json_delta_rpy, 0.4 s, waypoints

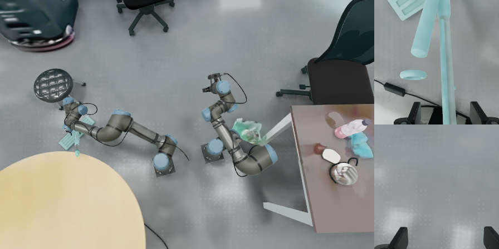R 377 -276 612, 48 -2 -87, -3 -100 1, 87. L 446 860 260, -56 25 -79, 6 -94 -35, 60. Camera -284 89 1960, 31 -9 -95, -27 -96 0

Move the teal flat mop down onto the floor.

{"left": {"position": {"x": -17.4, "y": 6.4, "z": -19.3}, "rotation": {"roll": -0.1, "pitch": 4.1, "yaw": 1.7}, "grip": 0.64}}
